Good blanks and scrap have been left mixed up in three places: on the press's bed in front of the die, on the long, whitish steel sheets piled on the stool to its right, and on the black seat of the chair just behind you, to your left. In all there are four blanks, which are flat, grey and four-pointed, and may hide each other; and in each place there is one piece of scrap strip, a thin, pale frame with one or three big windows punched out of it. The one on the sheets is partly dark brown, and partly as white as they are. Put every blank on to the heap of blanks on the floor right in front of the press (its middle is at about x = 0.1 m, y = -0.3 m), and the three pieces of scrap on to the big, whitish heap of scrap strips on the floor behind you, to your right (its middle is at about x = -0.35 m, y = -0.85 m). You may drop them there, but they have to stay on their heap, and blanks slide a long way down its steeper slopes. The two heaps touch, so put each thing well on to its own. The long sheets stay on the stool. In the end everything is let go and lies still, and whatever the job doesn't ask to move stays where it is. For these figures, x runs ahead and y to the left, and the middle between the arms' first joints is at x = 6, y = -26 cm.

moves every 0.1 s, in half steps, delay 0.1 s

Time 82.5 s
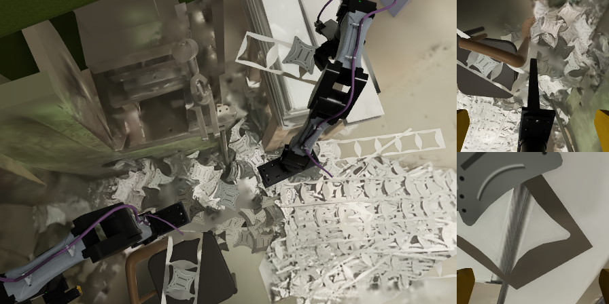C578 R588730376514599501584487553092 L388724209501600499448501585093

R430516524490460505500
R430518524490458505500
R439518519490462505500
R444520517492464505500
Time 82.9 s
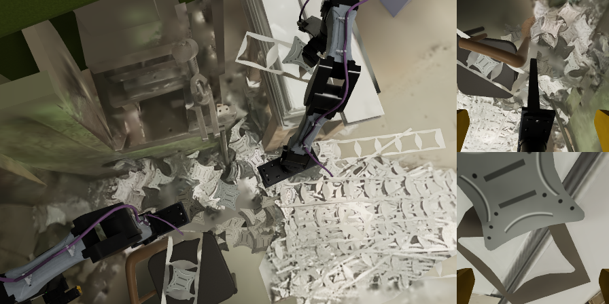C578 R577732383514599502570489570092 L388724209501600499448501585093

R452520514492468505500
R456518515492470503500
R457518516494472504500
R466516510494478504500
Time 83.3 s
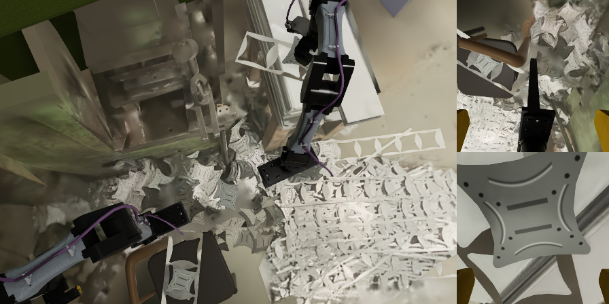C578 R570734386513599501559491580092 L388724209501600499448501585093

R476516508496480505500
R480518507496482505500
R480520507496482505500
R477522508496482505500
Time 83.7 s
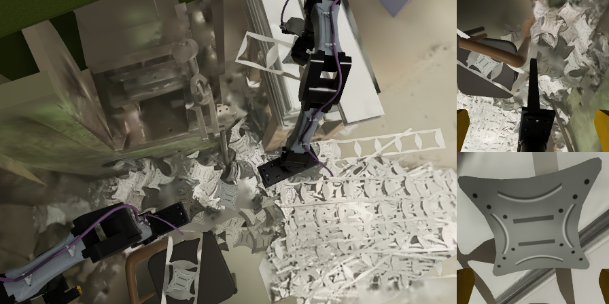C578 R568735387513599501552492585092 L388724209501600499448501585093

R476524508496482505500
R477522508496482505500
R481520505496486505500
R485516501496490505500
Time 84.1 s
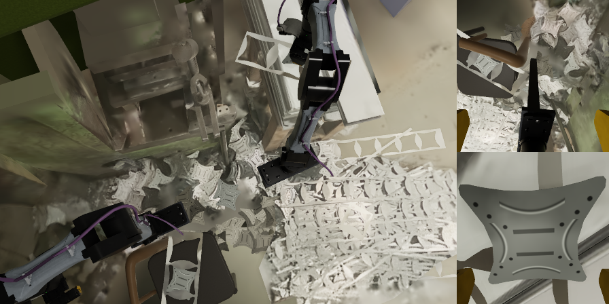C578 R566737388513599501547493588092 L388724209501600499448501585093

R486512499497492503500
R486510497497494503500
R486510497496494505500
R488510498496494505500
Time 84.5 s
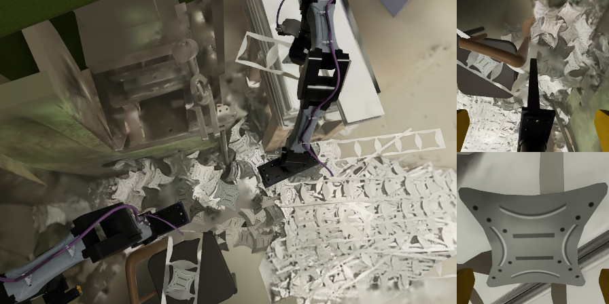C578 R566738389513599501545493589092 L388724209501600499448501585093

R491510496497496503500
R493508497
R493506497
R497506497
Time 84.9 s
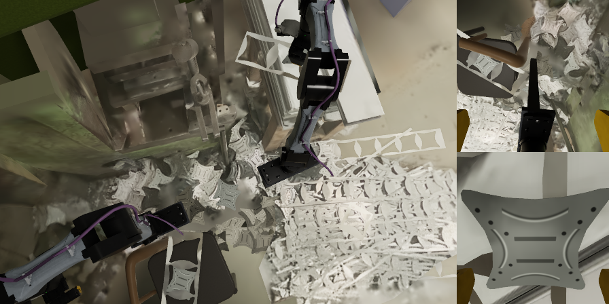C578 R565738389513599501544493590092 L388724209501600499448501585093

R500506496
R500506496
R500506496
R499504497
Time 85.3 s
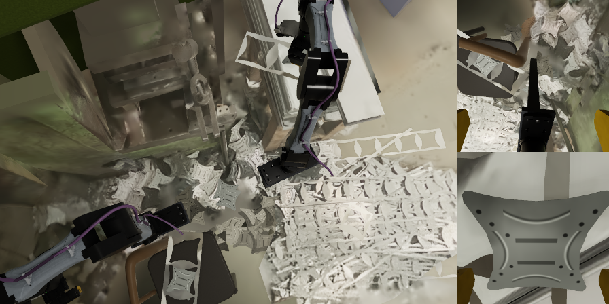C578 R565739388513599500543494590092 L388724209501600499448501585093

hold
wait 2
R504514500
R509524499502500501500
R511528500
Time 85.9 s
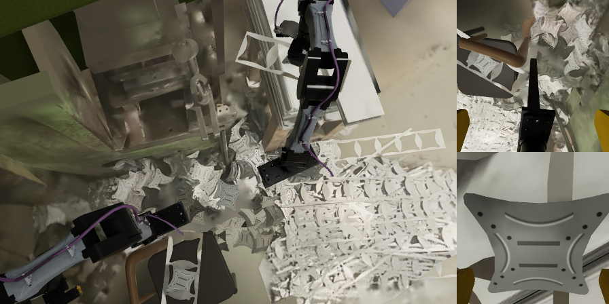C578 R565740388513599500543495590092 L388724209501600499448501585093

R510522506
R513512511506500500500
R512506509
R511502504
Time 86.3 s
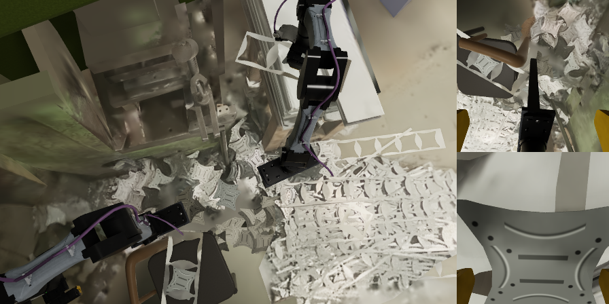C578 R565744388512599500542495591092 L388724209501600499448501585093

R509498504
R508496501
R508498501
R508498501
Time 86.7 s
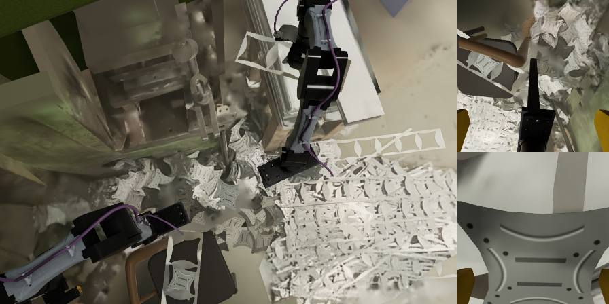C578 R565745388512599501542494591092 L388724209501600499448501585093

R508502501
R506508500
R504514500
R502516501
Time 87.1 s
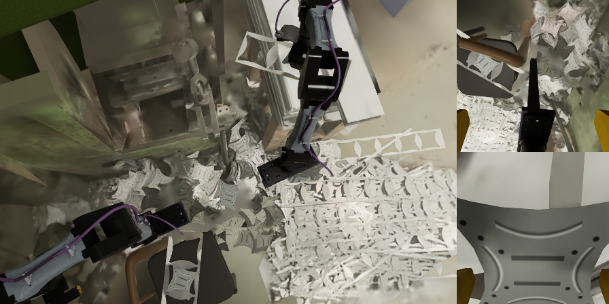C578 R566745388512599501543494590092 L388724209501600499448501585093

R501512503
R503508503
R504508501
R504508501
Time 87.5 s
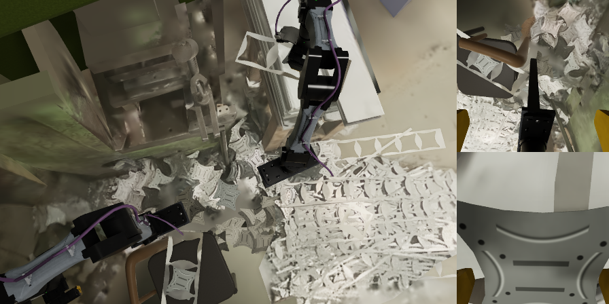C578 R566746388511599501543494590092 L388724209501600499448501585093

R504506501
R506504502
R506504502
R504504501
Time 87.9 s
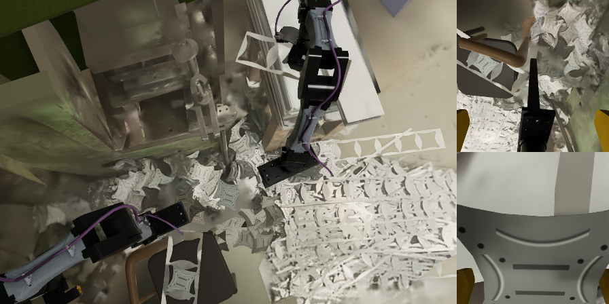C578 R566747388511599501543494590092 L388724209501600499448501585093

R504502500
hold
hold
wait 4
R501498498500500500473
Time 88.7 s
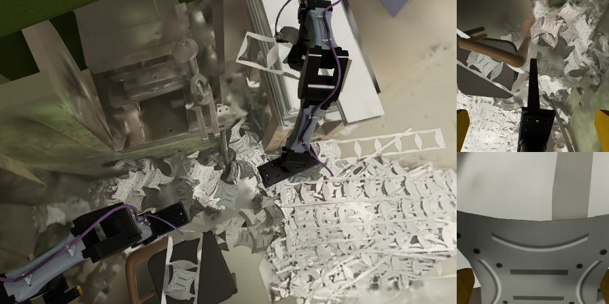C578 R566748389511599502543494590092 L388724209501600499448501585093

R501498498500500500473
R501498498500500500483
R501498498500500500483
R501498498500500500483
hold
R501488498
R499480497
R497460497
R494442498
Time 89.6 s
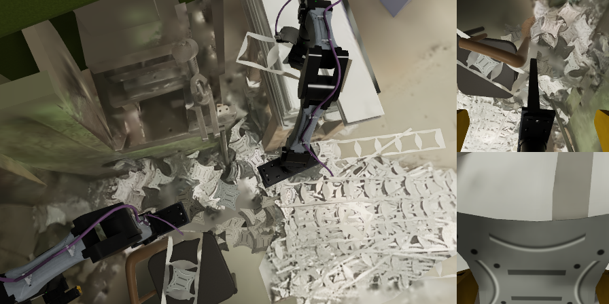C578 R566748389511599502543494590083 L388724209501600499448501585093

R482416486502496501490
R468400477506494502490
R450402457505490504490
R435400447509486505490
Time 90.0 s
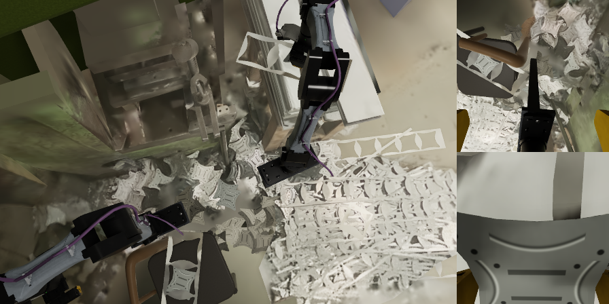C578 R565741387511599500542495591083 L388724209501600499448501585093

R424406442510484508490
R439432448505488508490
R439450442501490509490
R434458438498490510490
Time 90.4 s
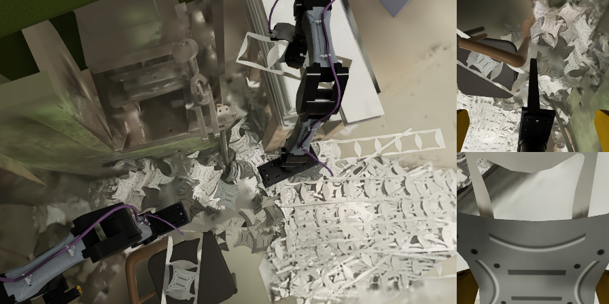C578 R559730381511599506536491593083 L388724209501600499448501585093

R422454429499488513490
R433452442501492513490
R436452439503494514490
R434458432501492515490
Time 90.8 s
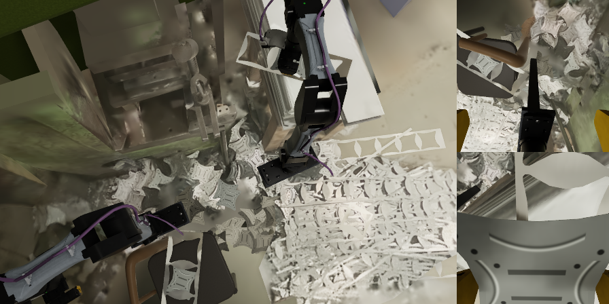C578 R551725373509599506529492595083 L388724209501600499448501585093

R425458422501490515490
R437462437501492515490
R438462433501494515490
R438464429501492515490
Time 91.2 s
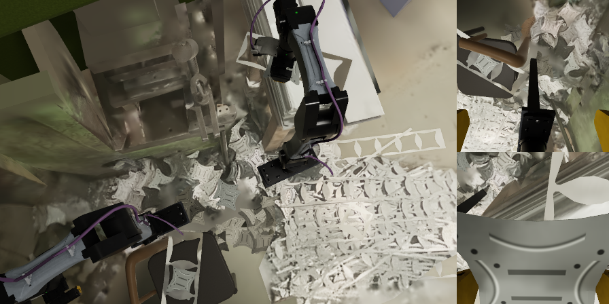C578 R543721365505600507523492597083 L388724209501600499448501585093

R427464416500490517490
R441466430501492515490
R447466428500494517490
R444470423498492516490
